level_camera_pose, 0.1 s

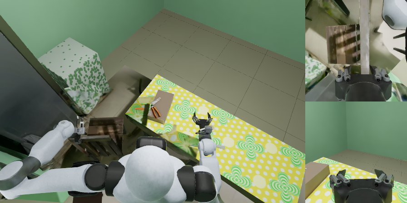R 354 1111 597, 11 28 95, 99 -2 -11, 90. L -512 1249 451, -1 99 16, 4 16 -99, 59. Camera 1965, 0 85 53, 100 0 0
R589778399511528595599498489090 L372812363499599516504516401059

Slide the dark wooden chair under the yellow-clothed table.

R595776397515528595599497485090 L370812367500599517501517401059
